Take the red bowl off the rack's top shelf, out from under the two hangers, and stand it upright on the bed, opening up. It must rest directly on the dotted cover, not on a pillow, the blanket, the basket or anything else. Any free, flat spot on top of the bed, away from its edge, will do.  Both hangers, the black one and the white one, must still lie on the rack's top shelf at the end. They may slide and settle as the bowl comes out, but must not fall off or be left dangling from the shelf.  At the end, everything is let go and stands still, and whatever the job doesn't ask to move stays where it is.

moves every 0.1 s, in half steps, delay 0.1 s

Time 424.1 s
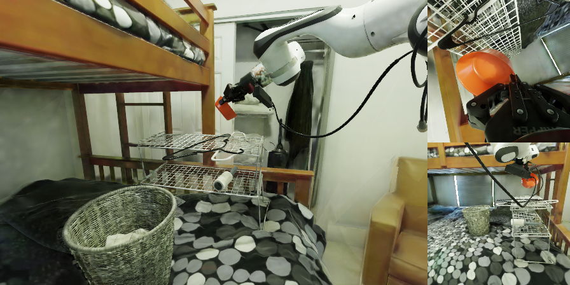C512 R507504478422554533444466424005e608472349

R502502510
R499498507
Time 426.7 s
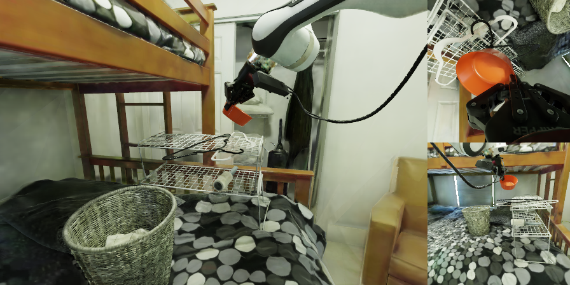C512 R512508439450576542421480443005e612458315

R539544411493512483495
R540550410492512482495
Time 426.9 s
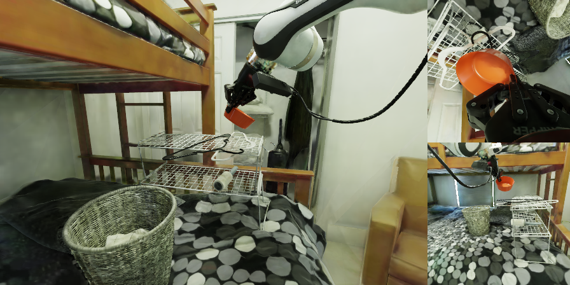C512 R512511434454578543418482445005e612457311

R544558408492512479495
R545568401491514476495
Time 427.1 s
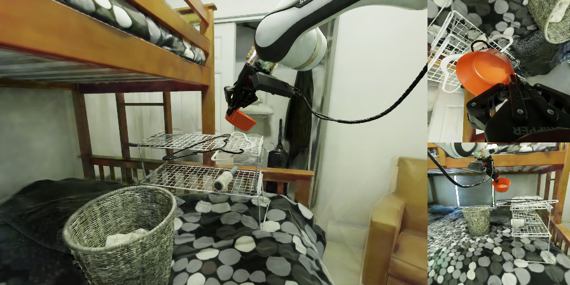C512 R513513429458580543417484447005e613457308

R543558418493512481495
R545564422493512481495
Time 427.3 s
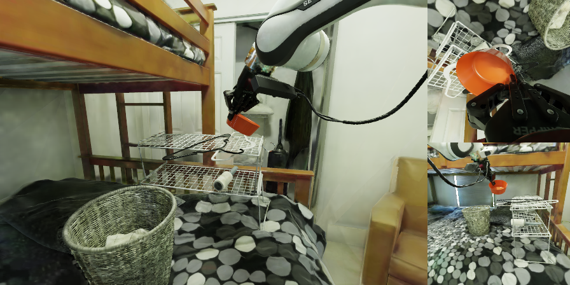C512 R514517421463583542414487450005e614456304

R548572425493514481495
R549584421491516476495
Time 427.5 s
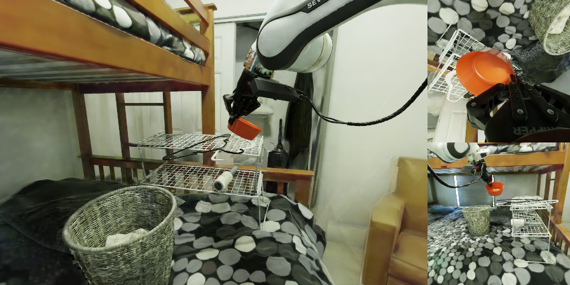C512 R514519418465584542413488452005e614456301

R546570436494514479495
R547574440494514479495
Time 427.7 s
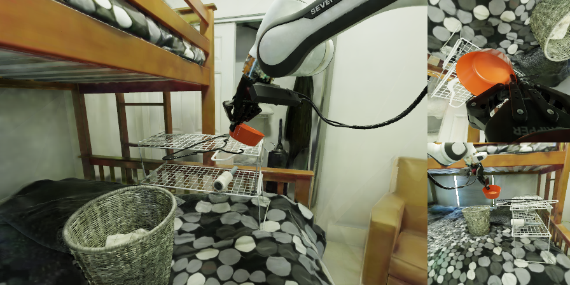C512 R515526412471586541411491455005e614456299

R549582447494516479495
R549594445493516475495
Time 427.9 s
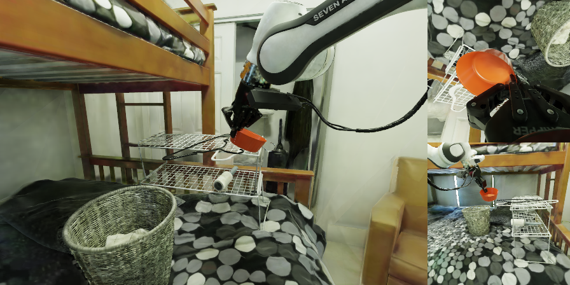C512 R516530409475588541410494458005e614456298

R545578455494514479495
R544582459494514479495
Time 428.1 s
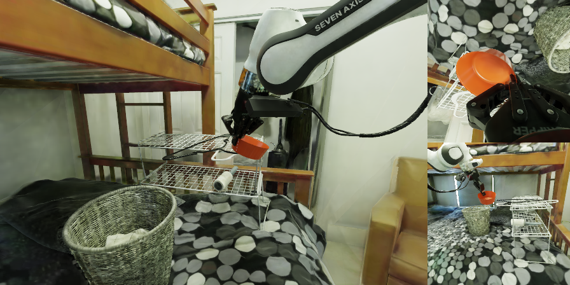C512 R516534406478589540409496460005e613457297

R543588466493514478495
R545602468493516475495
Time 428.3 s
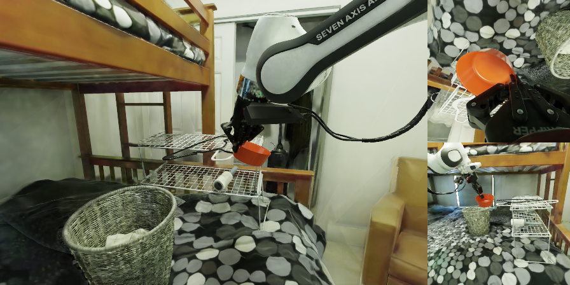C512 R517538404482590540407499462005e613457297

R539588474494514479495
R536592478493514481495
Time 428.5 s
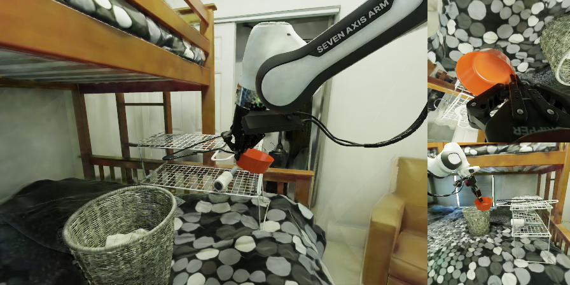C512 R518544401488591540406503465005e612457298

R534598482493514478495
R534608482491516476495
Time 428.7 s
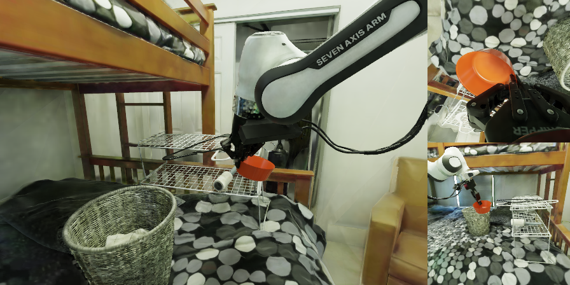C512 R519550400492592539406505468005e611457300

R530590487492512479495
R528594490490512481495
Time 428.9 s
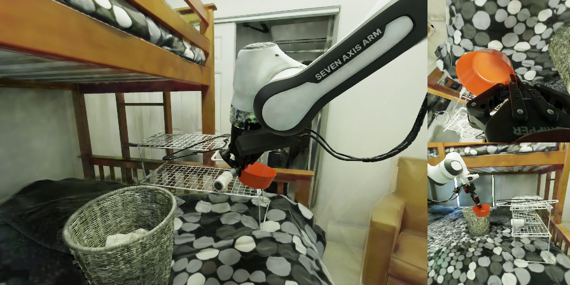C512 R519556399497592538405509471005e609457303

R527594494492514479495
R525604496490516478495
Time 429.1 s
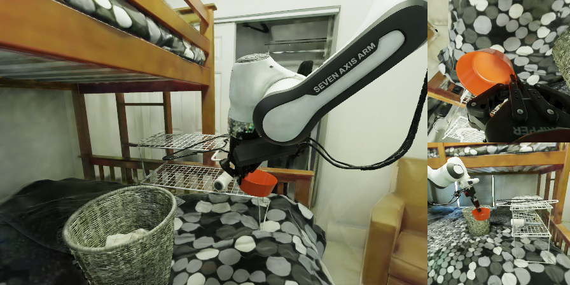C512 R520562398501593537405512473005e608457307

R520584496490512481495
R517588496489512482495
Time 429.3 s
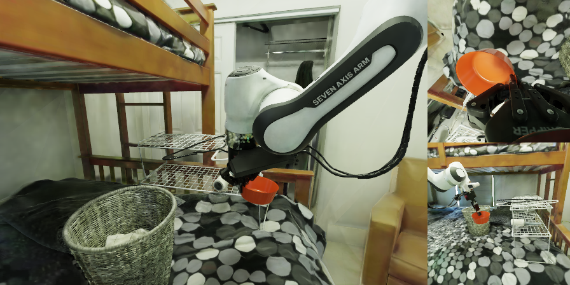C512 R521568398506593537404516476005e607458313

R515590498489512482495
R517600496489514479495
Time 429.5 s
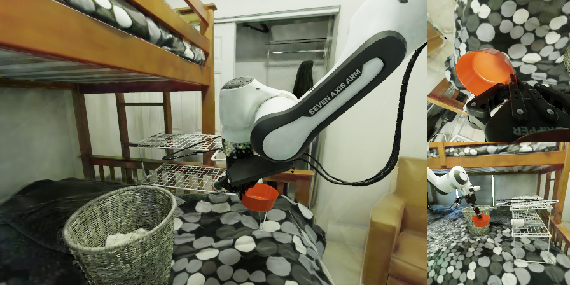C512 R521574398510593535404519478005e605460319

R514582491489510482495
R511588491491508486495
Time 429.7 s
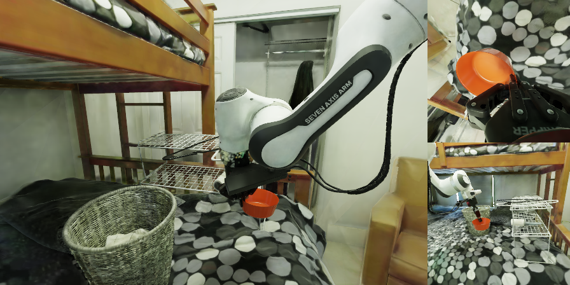C512 R522580398514593533404522481005e604462325

R512590492494504489495
R515598492497502492495
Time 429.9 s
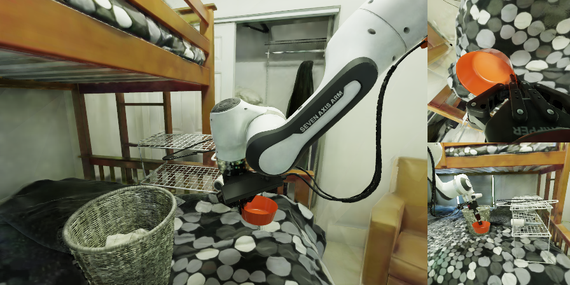C512 R521586398516593532404523482005e603464331

R516580491495502493495
R514582491496500496495
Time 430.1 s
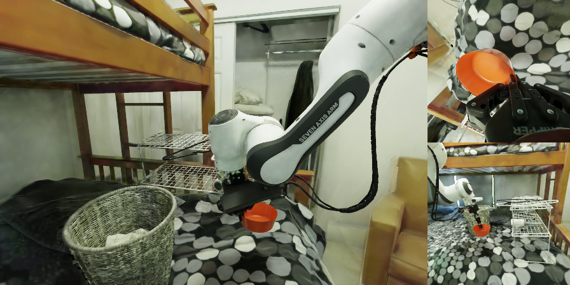C512 R522593398518593531405524482005e601466336

R509586492
R509596492
